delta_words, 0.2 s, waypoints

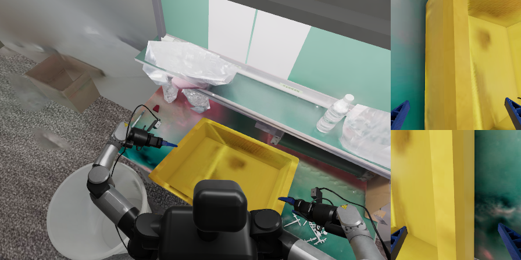R 408 1085 245, -43 81 41, 71 58 -39, 101. L -149 1084 562, 81 59 4, 54 -72 -43, 102. Camera 1246, -1 85 52, 100 1 0

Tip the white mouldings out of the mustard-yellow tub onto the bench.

done
